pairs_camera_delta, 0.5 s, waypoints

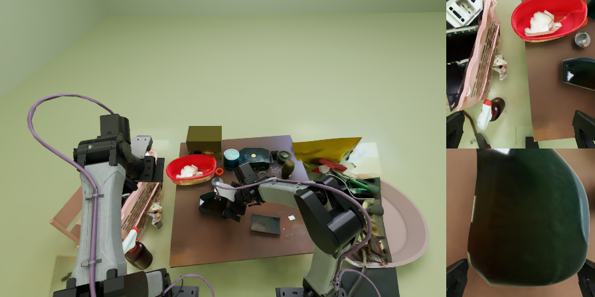R 17 224 847, -51 46 73, 25 -74 63, 90. L -233 74 641, 0 27 96, 100 1 -1, 90. Camera 818, -1 -70 -72

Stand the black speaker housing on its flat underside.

R: position x=-2 y=+11 z=+16 rotation rx=+0.0 ry=+1.6 rz=+0.6
